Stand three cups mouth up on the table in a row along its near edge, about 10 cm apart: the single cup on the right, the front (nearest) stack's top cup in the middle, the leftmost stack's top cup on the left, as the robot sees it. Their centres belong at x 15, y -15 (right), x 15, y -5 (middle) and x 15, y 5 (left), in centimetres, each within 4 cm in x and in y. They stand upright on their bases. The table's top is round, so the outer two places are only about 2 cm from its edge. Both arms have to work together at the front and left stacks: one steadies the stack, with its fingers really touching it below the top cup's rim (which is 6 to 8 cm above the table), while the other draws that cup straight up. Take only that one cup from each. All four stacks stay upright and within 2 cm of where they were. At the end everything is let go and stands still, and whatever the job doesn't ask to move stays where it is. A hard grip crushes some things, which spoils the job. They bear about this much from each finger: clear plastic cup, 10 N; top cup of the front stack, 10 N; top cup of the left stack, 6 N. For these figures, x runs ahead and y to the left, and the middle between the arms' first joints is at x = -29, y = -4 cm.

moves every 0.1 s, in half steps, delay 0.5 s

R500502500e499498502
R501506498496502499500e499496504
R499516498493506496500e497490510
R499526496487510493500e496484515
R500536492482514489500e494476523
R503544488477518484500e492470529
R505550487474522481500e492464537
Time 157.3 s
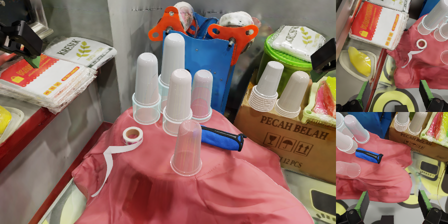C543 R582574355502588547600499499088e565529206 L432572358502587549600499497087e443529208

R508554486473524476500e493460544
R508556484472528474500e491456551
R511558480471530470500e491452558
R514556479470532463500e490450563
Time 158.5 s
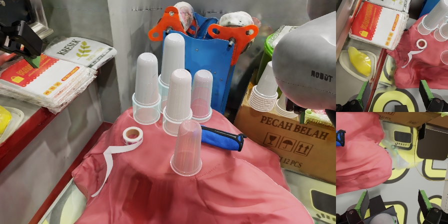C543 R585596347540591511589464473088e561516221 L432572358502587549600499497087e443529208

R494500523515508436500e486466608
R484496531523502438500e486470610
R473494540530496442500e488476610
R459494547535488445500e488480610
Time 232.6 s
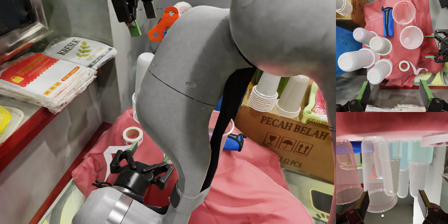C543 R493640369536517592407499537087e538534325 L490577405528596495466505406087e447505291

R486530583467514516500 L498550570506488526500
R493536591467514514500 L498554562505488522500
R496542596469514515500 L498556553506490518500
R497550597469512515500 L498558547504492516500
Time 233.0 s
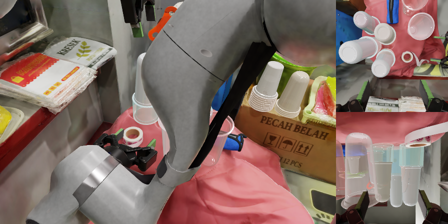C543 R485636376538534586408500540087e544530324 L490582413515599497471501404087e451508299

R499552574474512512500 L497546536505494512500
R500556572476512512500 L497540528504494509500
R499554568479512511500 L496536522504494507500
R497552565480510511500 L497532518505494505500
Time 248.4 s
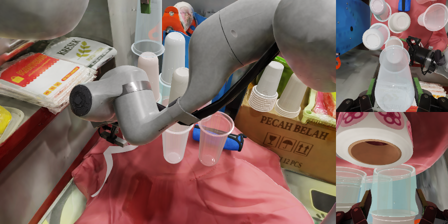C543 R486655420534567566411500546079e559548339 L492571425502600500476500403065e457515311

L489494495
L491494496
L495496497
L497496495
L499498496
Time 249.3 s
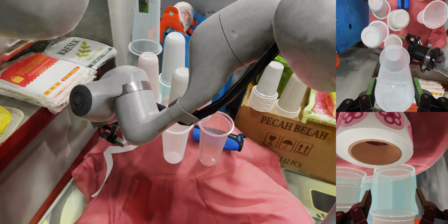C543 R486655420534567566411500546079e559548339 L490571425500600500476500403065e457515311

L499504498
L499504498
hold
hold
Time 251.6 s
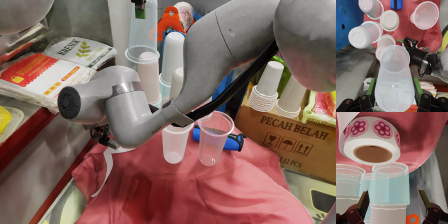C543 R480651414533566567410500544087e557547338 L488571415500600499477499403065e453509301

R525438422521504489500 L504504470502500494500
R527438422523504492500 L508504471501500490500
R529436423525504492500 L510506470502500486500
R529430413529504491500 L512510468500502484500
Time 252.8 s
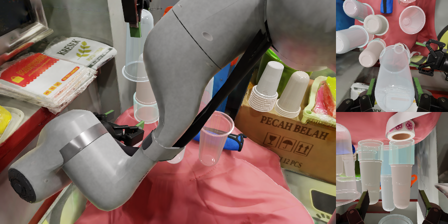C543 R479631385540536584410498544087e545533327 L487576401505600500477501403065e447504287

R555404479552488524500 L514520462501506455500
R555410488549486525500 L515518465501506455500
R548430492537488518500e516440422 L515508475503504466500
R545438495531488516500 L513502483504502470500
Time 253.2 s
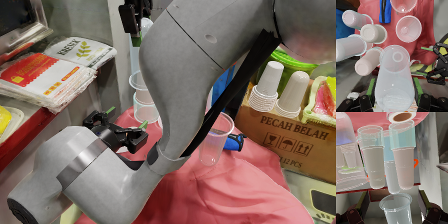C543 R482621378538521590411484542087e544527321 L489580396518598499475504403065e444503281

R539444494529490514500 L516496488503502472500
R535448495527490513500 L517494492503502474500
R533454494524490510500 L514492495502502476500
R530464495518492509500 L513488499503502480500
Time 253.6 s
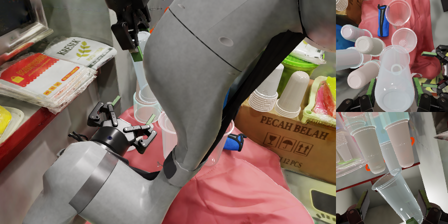C543 R487610376533505594412465533087e545520313 L490586390535594498474507404065e441502277

R530466495517494506500 L512486503505500481500
R528466495517494506500 L513484505505500483500
R528466495519494507500 L513482505505500483500
R528466495518494509500 L511482505504500485500
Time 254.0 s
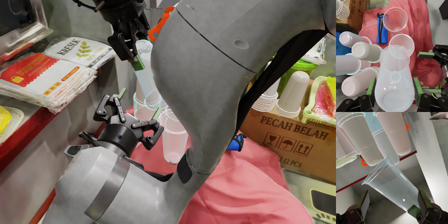C543 R489604375530497595414456525087e546517309 L490588387542591497473509404065e440502274

R528470495517494506500 L511482507504500485500
R526474496524490550500 L511480507504500485500
R524478496534484592500 L512478509504500486500
R521482497541480620500 L512478511504500486500
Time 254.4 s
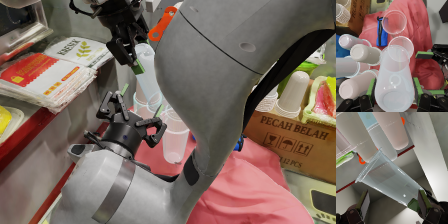C543 R491601375528492596415451521087e547516307 L491589386545589497473510404065e439502273

R521484497533484595500 L512478511503500488500
R519488497533484602500 L512478511503500488500
R518492496536482615500 L508480510504500491500
R516496496541478635500 L506484508503500495500
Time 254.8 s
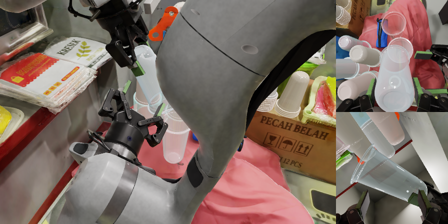C543 R492599375528489595427433513087e547515307 L491590386547588497474511404065e439502273

R516500496540478639500e515498504 L505490505
R515506498529484603500e514500504 L505494503
R515506498530484607500 L503498503
R513504499533482618500 L503500503
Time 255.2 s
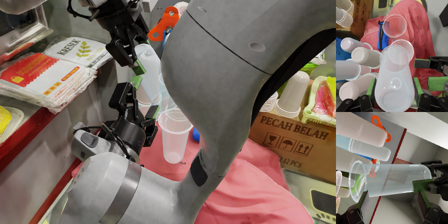C543 R492598375527487595467406497087e548515307 L491589386550587498474512404065e439502273

R513506497538478638500 L503502503
R515508498527484600500 L503502503
R517512498515490560500 L501504502
R515512498506494526500 L501504502
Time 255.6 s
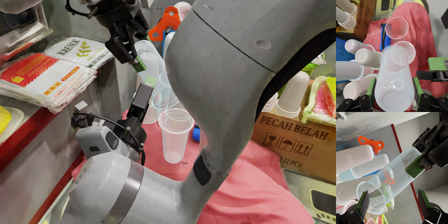C543 R492597375527486595536409477087e550515308 L492587387551586499474514404065e438502272

R513508497503496511500 L499504504
R514506495501498504500 L499504504
R514504495 L499504504
R514504495 L499504504
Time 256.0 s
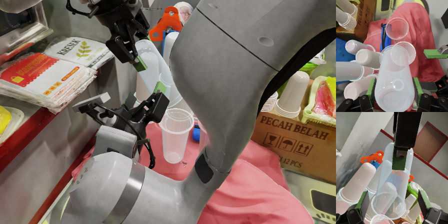C543 R493596375527486595579446470087e552517311 L492586387551586499474514404065e438502272

R511502497 L499504502
R506500500 L499504502
L501504502
R498496499 L501502502
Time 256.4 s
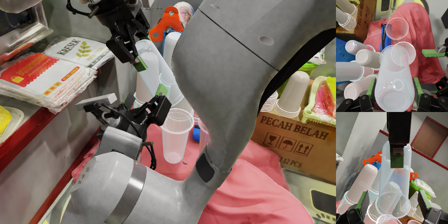C543 R493597375526487596581450470087e552517312 L492586387551586499474514404065e438502272

R498496501 L501502502
R498496501
R498496501
R498496501
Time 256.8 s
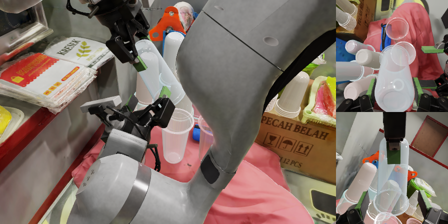C543 R494598375526487596582450471087e553517312 L492587387551586499474514404065e438502272

R498496501
R498496501
R498496501
hold
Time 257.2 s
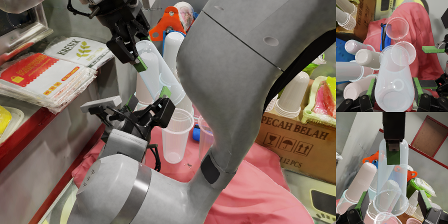C543 R494598375526487596582450471087e553517312 L492587387551586499474514404065e439502273

hold
hold
hold
hold
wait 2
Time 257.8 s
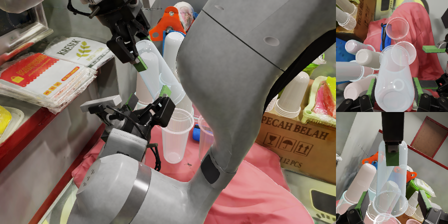C543 R494597375526486595582450470087e553517312 L492587387551586499474514404065e439502273

R502500509501500504500
R504498518502500509500
R507496537503500513500
R512494557502500517500
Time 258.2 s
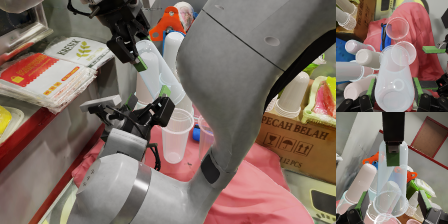C543 R494597375526486596582450471087e553517311 L492587387551586499474514404065e439502273

R519492571502500515500
R523492578501502511500
R524492573500502508500
R522494566
R516494548
R511494536
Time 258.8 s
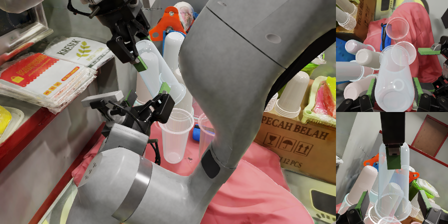C543 R494596380526487596584455471087e555516311 L492587387551586499474514404065e439502273

R507496522
R504498516
R503498511500500500491
R503498511500500500491
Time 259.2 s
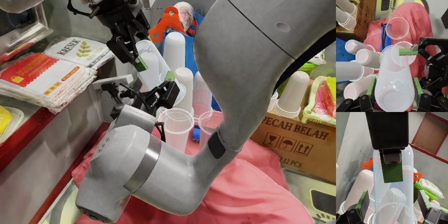C543 R497596388527488596585457471087e558516311 L492587387551586499474514404065e439502273

R503500511500500500491
R504500509
R504500509
R502500507
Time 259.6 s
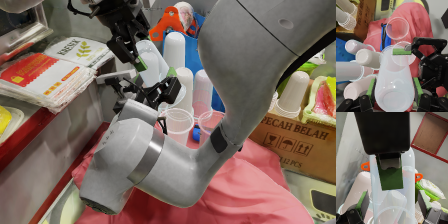C543 R498595391527488596586458471087e559515311 L492587387551586499474514404065e439502273

R501500504
hold
hold
hold
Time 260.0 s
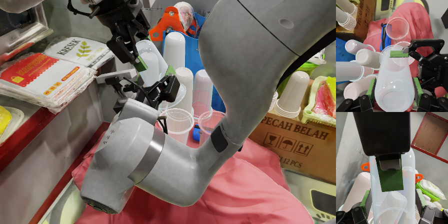C543 R498595391527487596586458471078e559515311 L492587387551586499474514404065e439502273

L496492499
L492486500
L488478499
L482470497
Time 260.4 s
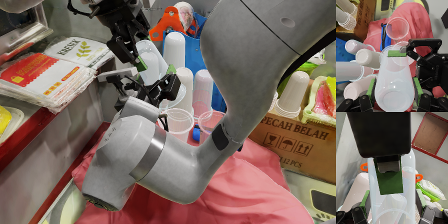C543 R498595392527487596586458470078e559515311 L492587387551586499474514404065e439502273

L478464496
L475462493
L469456492
L466452489
L456434488
L447418488
R505506497 L447414490
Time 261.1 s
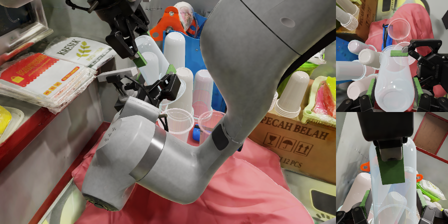C543 R498595392527487596586457470078e559515311 L492583388552585499475514404065e438502273

R513514497 L448408495
R519520497 L448410493
R515516498 L459442489501500502522
R509510498 L472472489499500502522
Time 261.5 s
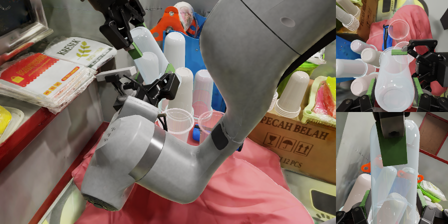C543 R497594392526487596586458471078e559515311 L489579388552585498474514404065e438502272

R502502499 L482492491499502504521
L486500490497502503507
L486500490
R501496498 L486500492
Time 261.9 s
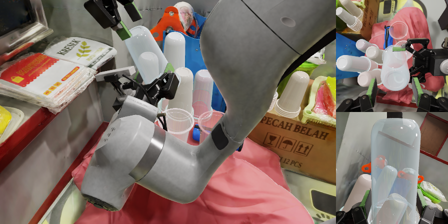C543 R498595392526487596585457471078e559515311 L483566388553585499475515404066e436502270

R498496499 L487498495
R498494499 L490498497
R496494499 L494498498
R496494499
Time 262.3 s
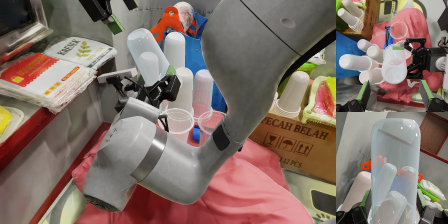C543 R498596392526488596585457471078e560516312 L483565388553585499475514404087e436502269

R496494499
R497496497489506454500
R499496498476512409500
R498496499466516371500
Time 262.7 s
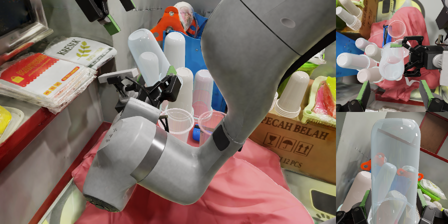C543 R499596392527488596586457471078e560516312 L481565387552586498474513404087e436502269

R499490502463516356500
R499488504461516349500
R499484504460516345500
R501484504460516345500
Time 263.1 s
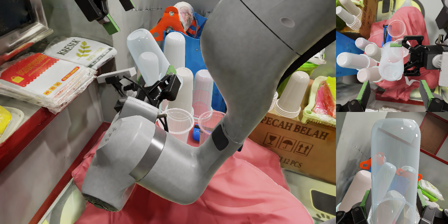C543 R499596392527489596581449471078e559516311 L481565387552586498474513404087e436502269

R501484504461516343500
R503486505461516347500
R503490505472512387500
R503490505470512387500
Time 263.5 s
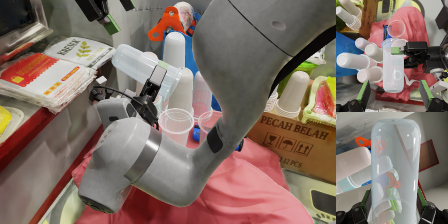C543 R498597391528489595525405482078e556515309 L481565387552586498474513404087e436502269

R492506498474508409500e479492476
R479522492477502424500
R465538485479498439500
R454552478478496443500
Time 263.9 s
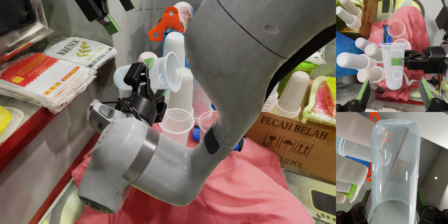C543 R498596391528488595445416505078e553513306 L481565387552586498474513404087e436502269

R450566477475498444500
R448578478473498443500
R449586481473500445500
R449590482473500443500
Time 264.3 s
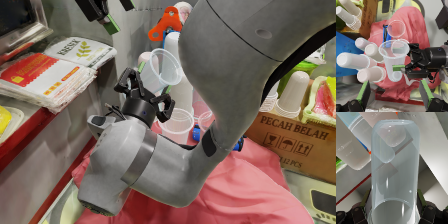C543 R495598390526488596418445515078e550513305 L481565387552586498474513404087e436502269

R458596487478500451500
R466604489482500458500
R473602493486500465500
R485606502492500475500
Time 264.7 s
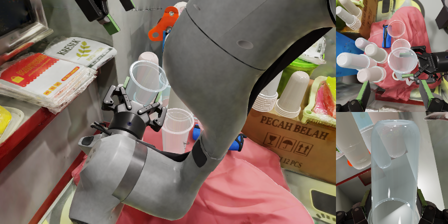C543 R487606385520494598406471518078e546516308 L481565387552586498474513404087e436502269

R494600509496500482500
R496590514501498490500
R502576517502496492500
R506562518503494495500
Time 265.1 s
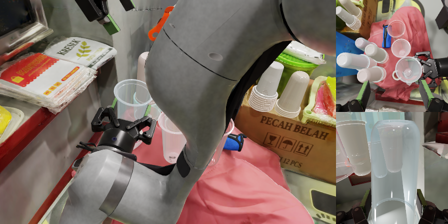C543 R482617382520499598402490520078e541522314 L481565387552586498474513404087e436502269

R508548519503494497500
R504536516503494497500
R499530512505492497500
R496526509505492497500
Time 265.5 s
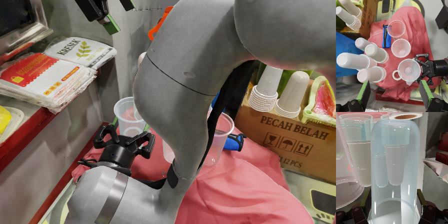C543 R483631382522502597403498522078e536532321 L481565387552586498474513404087e436502269

R494526507505492497500
R493526504505492497500
R491526504505492497500
R491528504502492499500
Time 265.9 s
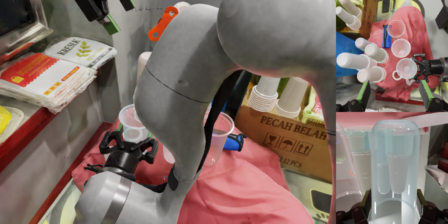C543 R485637384523502597403499523078e534536325 L481565387552586498474513404087e436502269

R493528504502492499500
R495526503501494498500
R495524505501494498500
R493516504502492499500
